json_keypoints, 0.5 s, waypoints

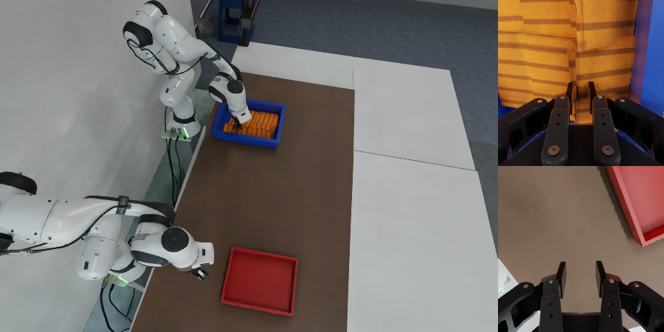R 337 -419 167, 0 0 -100, 90 -44 0, 37. L 323 373 60, -1 20 -98, -7 -98 -20, 21. Camera 576 -625 1270, -11 53 -84, 98 21 1
{"right": {"points": [336.7, -418.7, 287.0, 311.6, -406.2, 167.0, 362.5, -431.2, 167.1]}, "left": {"points": [324.1, 348.3, 177.1, 321.7, 352.7, 55.4, 324.6, 392.6, 63.7]}}

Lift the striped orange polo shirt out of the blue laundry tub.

{"right": {"points": [336.6, -418.6, 287.1, 311.2, -406.0, 167.1, 362.6, -431.1, 167.2]}, "left": {"points": [328.5, 348.3, 177.8, 326.5, 363.4, 58.3, 327.9, 383.0, 62.5]}}
